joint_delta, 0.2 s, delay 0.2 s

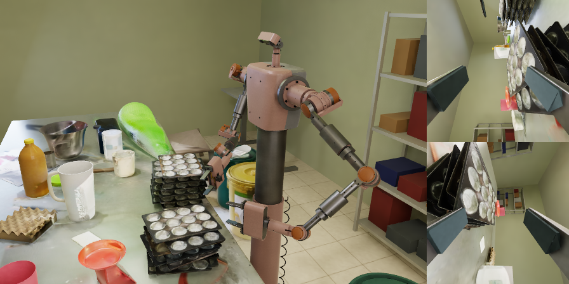R joints 115 -99 -143 -72 -21 15 -48, 441 177 239, 70 69 -14, 17 3 98, 75. L joints -67 -33 118 -87 -5 -55 63, 424 439 237, 62 -79 -1, 0 2 -100, 76. Camera 949 1675 1035, -32 -88 -34, -94 35 0

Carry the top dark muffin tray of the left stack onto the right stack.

R480500511506474478502483 L434427550618537437504460
